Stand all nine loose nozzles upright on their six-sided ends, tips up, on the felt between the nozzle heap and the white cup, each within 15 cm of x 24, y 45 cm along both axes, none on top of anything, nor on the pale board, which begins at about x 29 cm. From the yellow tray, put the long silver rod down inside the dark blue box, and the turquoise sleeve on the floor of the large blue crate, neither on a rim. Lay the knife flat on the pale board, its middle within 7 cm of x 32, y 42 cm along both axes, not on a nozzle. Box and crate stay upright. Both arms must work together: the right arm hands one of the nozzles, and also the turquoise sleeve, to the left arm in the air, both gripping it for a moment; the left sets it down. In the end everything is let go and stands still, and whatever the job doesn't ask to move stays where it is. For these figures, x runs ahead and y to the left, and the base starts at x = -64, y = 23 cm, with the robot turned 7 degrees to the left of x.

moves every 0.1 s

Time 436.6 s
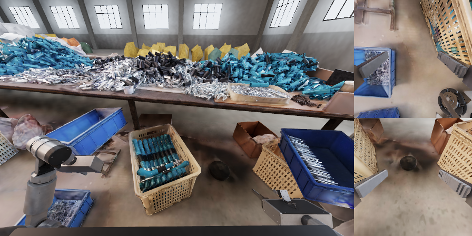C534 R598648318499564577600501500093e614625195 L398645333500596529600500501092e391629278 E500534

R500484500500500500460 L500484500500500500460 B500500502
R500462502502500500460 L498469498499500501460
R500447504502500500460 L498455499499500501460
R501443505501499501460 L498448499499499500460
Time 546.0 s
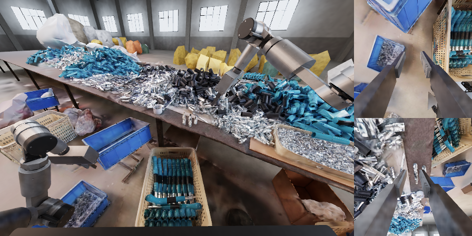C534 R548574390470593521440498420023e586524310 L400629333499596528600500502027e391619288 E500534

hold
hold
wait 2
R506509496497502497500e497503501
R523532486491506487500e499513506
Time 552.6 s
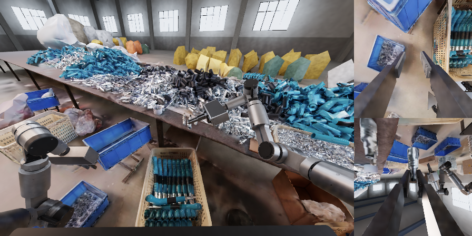C534 R512593382409542497501494400011e574578318 L395628337500596528600500500027e385617292 E500534

R520503518504508512490e501517496
R520505516503508510490e501515496
R518506513503506508490e502512497
R517506511503505506490e502509497
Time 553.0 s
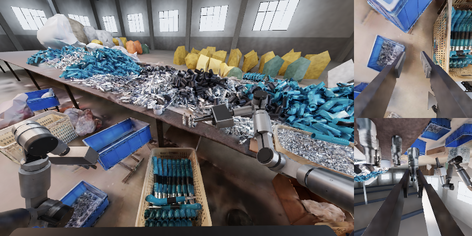C534 R520595389405528508491498400011e575584317 L395628337500596528600500500027e385617292 E500534

R513505508502505504490e500507498
R507503504501503502490e499505498
R502501501e501501500
hold
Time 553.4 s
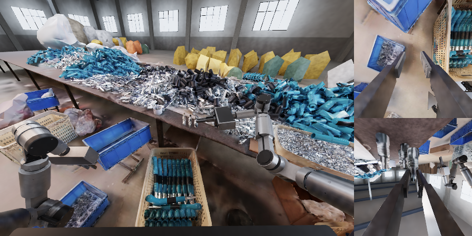C534 R523597390404526513487499401011e575586316 L395628337500596528600500500027e385617292 E500534

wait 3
R501502500
R501505500
R500507500
R500508500
R500508500
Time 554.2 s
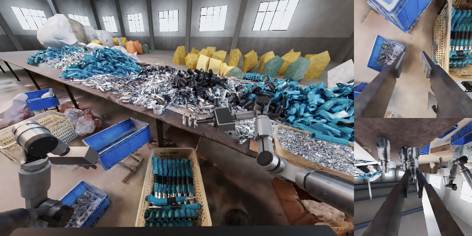C534 R523600391404525513487500401011e575587316 L395628337500596528600500500027e385617292 E500534

R501508499
R501505499
R500503500
R499501500499500500514
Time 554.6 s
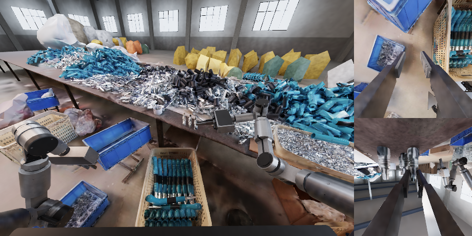C534 R523602390404525513487500401011e575588316 L395628337500596528600500500027e385617292 E500534

R500500500499500500514
R500499500500500500510
hold
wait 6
R501497500500500500508
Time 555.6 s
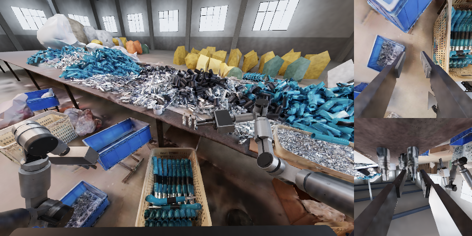C534 R523602390404525513487499401026e576588316 L395628337500596528600500500027e385617292 E500534

R502493500500500500508
R507483499500499499500
R511473497501499498500
R518468493503498492500
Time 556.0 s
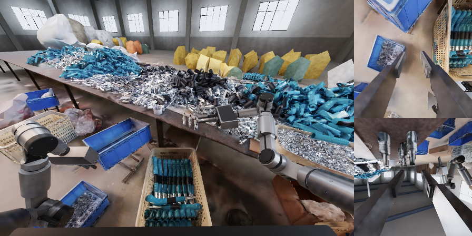C534 R527594389405529511488500401031e577584317 L395628337500596528600500500027e385617292 E500534

R521469488504496486500
R522469487505496483500
R522470488506496482500
R518475490506496482500
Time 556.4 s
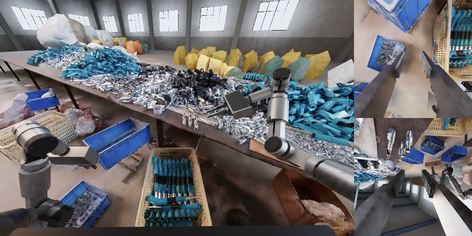C534 R535583384412548509495509401031e579574320 L395628337500596528600500500027e385617292 E500534

R515479492505496482500
R511485494504496484500
R508489496504497486500
R504494498503498493500
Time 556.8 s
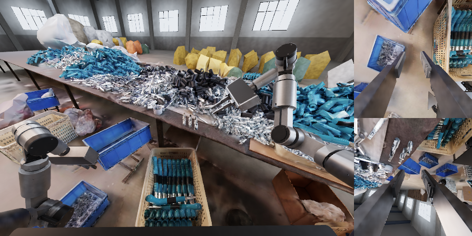C534 R540576382426567509503517401031e581562322 L395628337500596528600500500027e385617292 E500534

R501498499
hold
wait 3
R501500500500500498500e501498500
R504503499501500495500e502499500
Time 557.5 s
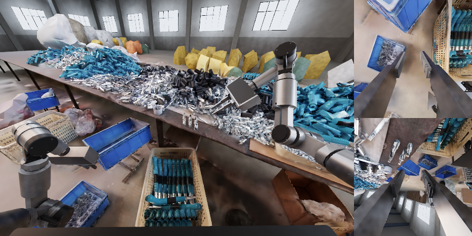C534 R541576382428569509505517402031e581562322 L395628337500596528600500500027e385617292 E500534

R509507497502499490500e504502500
R513509495504499486500e506502500
R516511494505498482500e507504499
R518514492505497479500e510503499
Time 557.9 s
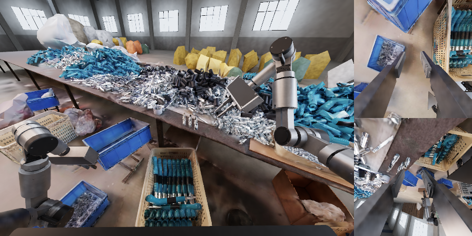C534 R547580379446584512512522403031e584563321 L395628337500596528600500500027e385617292 E500534

R521516490505497477500e511505499
R523518488505496475500e512505499
R525520486505495473500e514505498
R525520485504494473500e515504498
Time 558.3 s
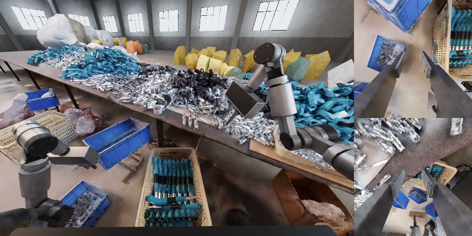C534 R557589374481597517527521406031e589565321 L395628337500596528600500500027e385617292 E500534

R526520484503493473500e515504498
R528521483502493474500e515504498
R527519483501493476500e514504497
R526517484501493477500e514503497
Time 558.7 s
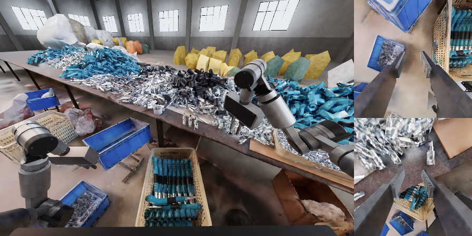C534 R569598367516597519544510411031e595567320 L395628337500596528600500500027e385617292 E500534

R523514485500494481500e512502498
R520512487499495484500e510501498
R516508491500497488500e508501498
R509504495500498494500e505501499
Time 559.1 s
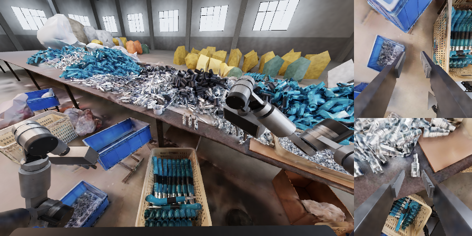C534 R576602362535591521551500414031e599568319 L395628337500596528600500500027e385617292 E500534

R503501498e502500500
hold
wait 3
R501503499
R502506499
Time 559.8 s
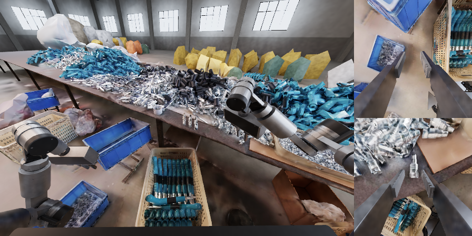C534 R577603362536591521551500414031e600569319 L395628337500596528600500500027e385617292 E500534

R502508500
R501510500
R500510499e507498499
R500509500e508497499
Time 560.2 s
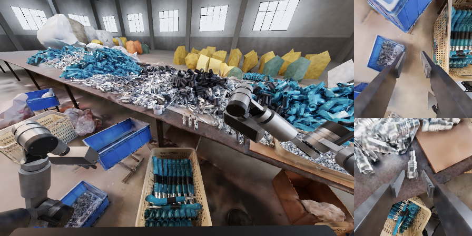C534 R577608361536591521551499414031e602570318 L395628337500596528600500500027e385617292 E500534

R501508500
R500509500
R500507500
R500504500
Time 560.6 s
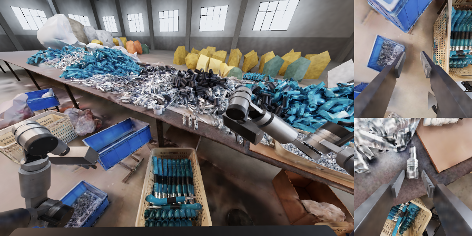C534 R577611361536591521551500414031e603571318 L395628337500596528600500500027e385617292 E500534

R500501500500500500469
R500500500500500500469e503494500
R500500500500500500479e502494500
R500499501500500500481
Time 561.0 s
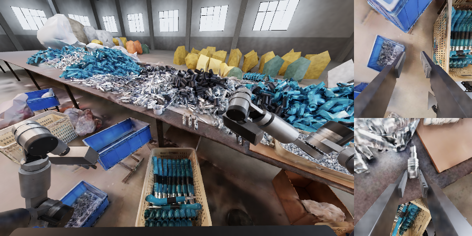C534 R577611361536591521551500414020e604570318 L395628337500596528600500500027e385617292 E500534

R500499501500500500481
R500499500500500500481
R498487500
R496474501501499500490
R486465503503492500490
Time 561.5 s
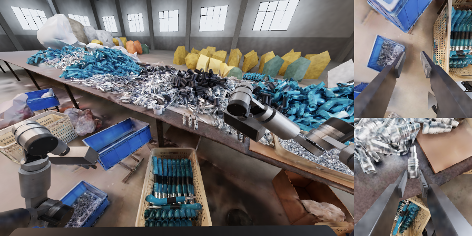C534 R576604362536591523553500415020e602566319 L395628337500596528600500500027e385617292 E500534

R477461504504486499490
R482472503504488499490
R489484502503491500490e504483500
R495492501502495500490e506488499
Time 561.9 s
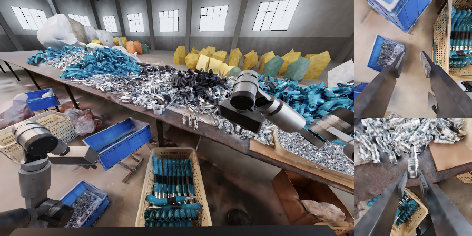C534 R569594363531589532566504425020e600559320 L395628337500596528600500500027e385617292 E500534

R499497500
hold
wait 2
R496499503500497501490e500498500
R484497509502490501490e499496500
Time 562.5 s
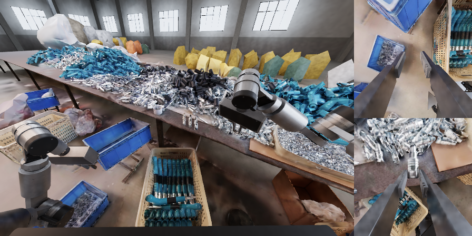C534 R567594364529589535570505429020e600557319 L395628337500596528600500500027e385617292 E500534

R467494516505481501490e496492501
R453490521508473500490e494489501
R441486521510468499490e493487501
R433482518511464498490e492486500
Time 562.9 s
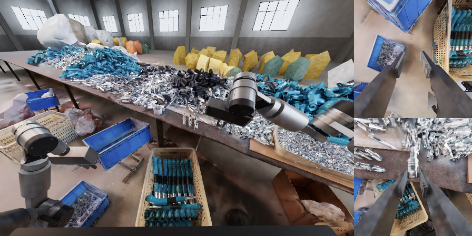C534 R545589372510584554593511465020e598553320 L395628337500596528600500500027e385617292 E500534

R429479512513462497490e493485500
R430479505513463496490e493486499
R435480499513466494490e492486499
R445482494512472495490e494488499
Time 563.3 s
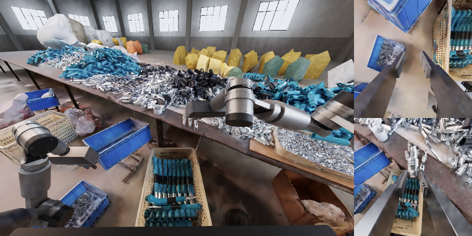C534 R516581373482572567598505520020e596548319 L395628337500596528600500500027e385617292 E500534

R458486492509478496490e496491499
R476492495505487498490e498495499
R491496498502495499490e499498500
R499499500
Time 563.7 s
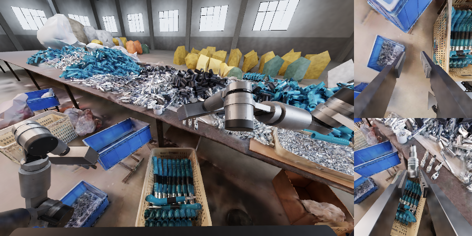C534 R507578371473568568593501536020e595546319 L395628337500596528600500500027e385617292 E500534

hold
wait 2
L503499502500501499500e501499501
L513500509500505497500e503497503
L527501518499509494500e506495506
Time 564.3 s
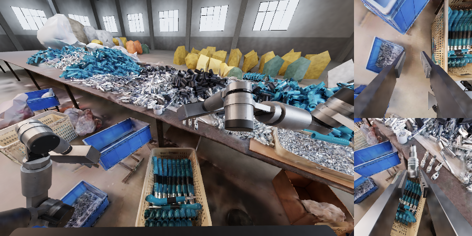C534 R507578372473568568593501536020e594546319 L399629340504596528600498496027e386617293 E500534

L541500525499513490500e509492510
L553497528499516486500e511490512
L565494530499517483500e513488514
L576489529499518479500e515486515
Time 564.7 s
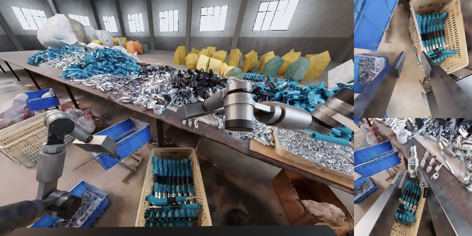C534 R507578372473568568593501536020e594546319 L423627353531592522593475472027e391613298 E500534

L582481526499518475500e516484516
L588471524498517471500e518482517
L587462520498515469500e518481516
L584450519499512468500e518481515
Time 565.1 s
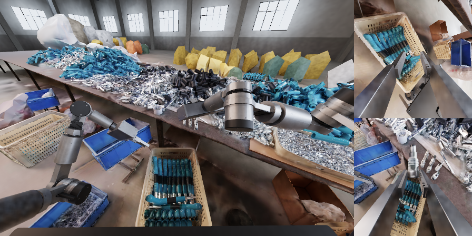C534 R507578372473568568593501536020e594546319 L456617362567574509568444454027e397606304 E500534

L577443517497508467500e517480514
L568437518496505467500e517480512
L557438518496503470500e516481511
L546440519495500473500e515482509
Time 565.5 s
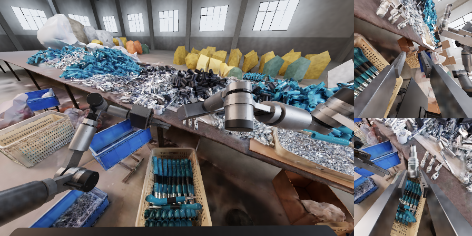C534 R507578372473568568593501536020e594546319 L488589371595530499526415453027e405598310 E500534

L534448519494498477500e512485507
L525457518495498481500e510486506
L516469514497498487500e507490504
L508482508498498493500e504494502
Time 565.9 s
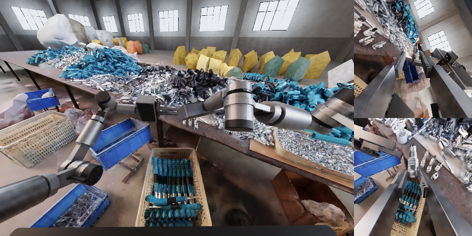C534 R507578372473568568593501536020e594546319 L497574377600506501506409459027e409593312 E500534

L503493503e502497501
hold
hold
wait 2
L509500500e505497501
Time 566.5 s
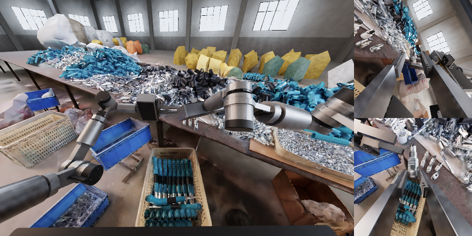C534 R507578372473568568593501536020e595546319 L498572378600504501504409460027e410593312 E500534

L527503499e515496500
L530503498e517495500
L515501499e509496500
L503499500
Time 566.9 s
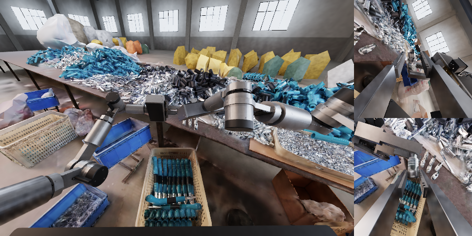C534 R507578372473568568593501536020e594546319 L507573377600504501504409460027e414592312 E500534

hold
hold
hold
L500500500500500500472
L500500500500500500472
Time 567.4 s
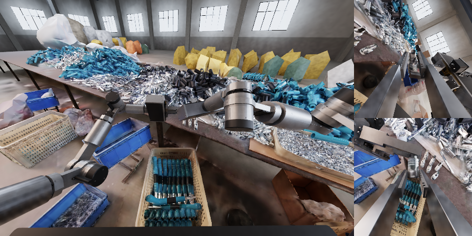C534 R507577372473568568593501537020e594546319 L507573377600504501504409460014e414592312 E500534

L500499500500500500483
L500500500500501500488
L500500500500500500488
L500498499500500500488
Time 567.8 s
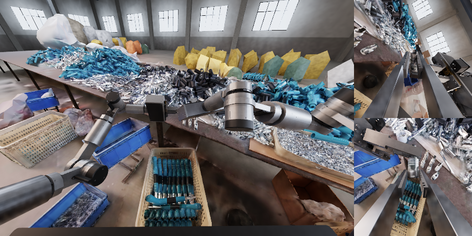C534 R507577372473567569593501537020e594546319 L507573378600504501504409460012e414591312 E500534

hold
hold
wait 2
R500499500500500500515
R499499500500500500515
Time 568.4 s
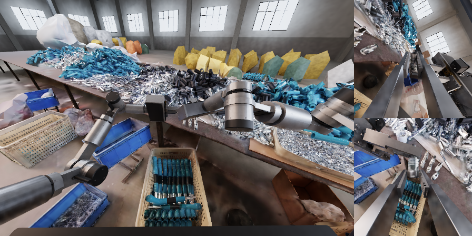C534 R507577372473567569593500537027e594546319 L507573378600504501504409460012e414591312 E500534

R500500500500501500512
hold
hold
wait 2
R501492497
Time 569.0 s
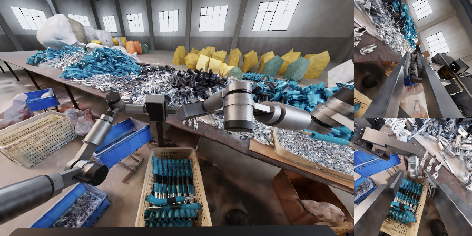C534 R507577371473568569593500536034e594545319 L507573378600504501504409460012e414591312 E500534

R502484495
R503473491
R504464488
R503472491
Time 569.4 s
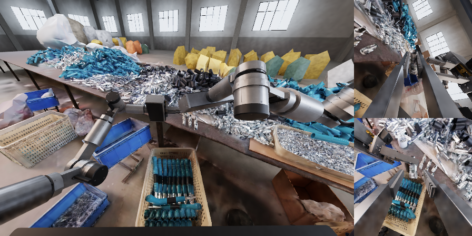C534 R508565367473567569593500536034e594539318 L507573378600504501504409460012e414591312 E500534

R503482494
R502491497
hold
hold
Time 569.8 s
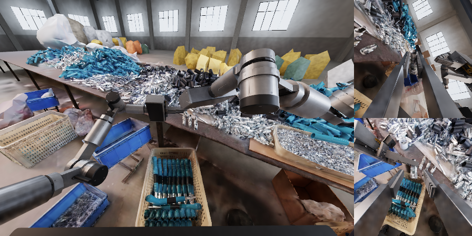C534 R508563366473568569593500536034e594536317 L507573378600504501504409460012e414591312 E500534

hold
L500500503501499500490e501500500
L499502509504497501490e502498500
L497504516508496502490e504496501
L495506523512494503490e506494501
